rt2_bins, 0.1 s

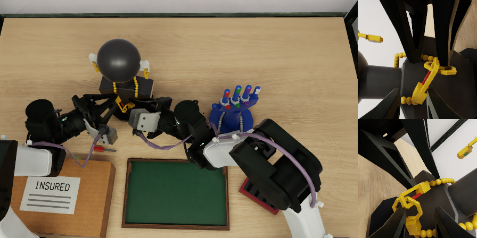R 381 108 103, 49 86 -14, 67 -27 69, 29. L 389 159 114, 61 -78 -17, -27 1 -96, 27. Camera 6 -1 871, 40 -1 -92, -1 -100 1

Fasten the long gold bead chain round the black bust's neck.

0 124 125 130 128 128 128 173 125 132 130 128 128 128 177
